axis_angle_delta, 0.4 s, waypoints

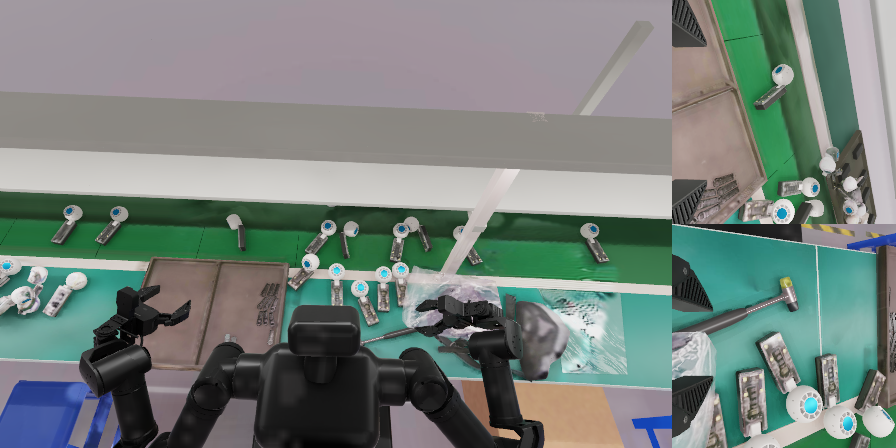R 251 -315 137, 15 58 -80, 99 -14 8, 58. L 274 450 256, 76 -31 -57, -39 -92 -2, 108. Camera -179 -20 1342, 55 -1 -83, 2 -100 2

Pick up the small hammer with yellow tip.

right position: -1.0 4.9 -5.1; rotation: -0.28 0.17 0.95 22.3; gripper: 3.5
